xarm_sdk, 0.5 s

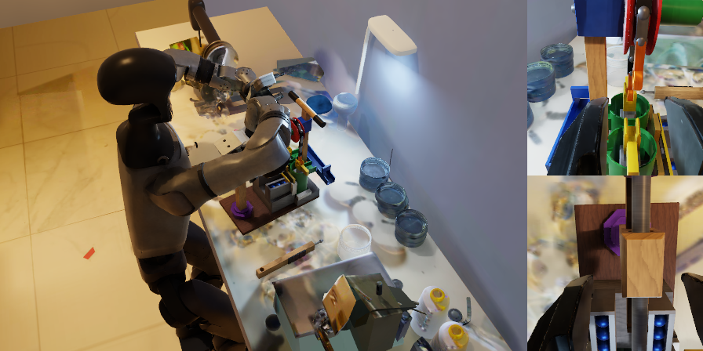R 185 -7 148, -24 -5 -97, -21 98 0, 49. L 304 80 180, 21 -97 -14, -98 -21 0, 29. Camera -43 -771 1028, 22 63 -75, 94 -33 0
right.set_servo_cartesian([184.7, -7.0, 147.8, 179.9, -14.0, -168.1])
right.set_gripper_position(511)
left.set_servo_cartesian([304.2, 80.1, 179.7, 178.9, -81.7, -76.6])
left.set_gripper_position(303)

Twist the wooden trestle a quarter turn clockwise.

right.set_servo_cartesian([184.6, -6.9, 147.8, 179.9, -14.0, -168.1])
right.set_gripper_position(520)
left.set_servo_cartesian([301.8, 95.3, 181.9, 178.9, -81.7, -76.5])
left.set_gripper_position(380)
